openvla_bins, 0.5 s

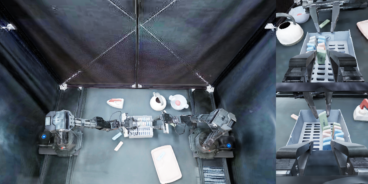R 95 218 1186, -93 19 31, -4 -90 44, 33. L 2 216 1173, 87 4 49, 12 95 -29, 19. Camera 1252, 1 -44 -90

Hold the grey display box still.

128 129 128 128 128 128 139 128 130 132 128 126 128 0
